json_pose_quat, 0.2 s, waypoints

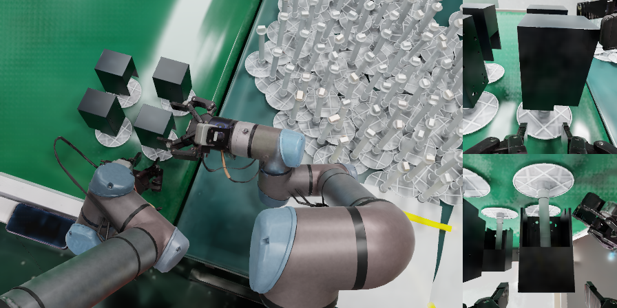R 590 167 172, 17 97 -17, -98 18 1, 87. L 534 215 57, 80 -14 -59, -17 -99 0, 44. Camera 154 -44 1099, 38 5 -93, 13 -99 0
{"right": {"position": [0.590, 0.167, 0.172], "rotation": [0.493, -0.489, 0.588, 0.415], "gripper": 0.087}, "left": {"position": [0.534, 0.215, 0.057], "rotation": [0.039, 0.888, -0.076, 0.452], "gripper": 0.044}}

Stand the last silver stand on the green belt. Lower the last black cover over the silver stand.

{"right": {"position": [0.589, 0.161, 0.193], "rotation": [0.494, -0.490, 0.587, 0.414], "gripper": 0.088}, "left": {"position": [0.527, 0.216, 0.070], "rotation": [0.039, 0.888, -0.076, 0.453], "gripper": 0.084}}
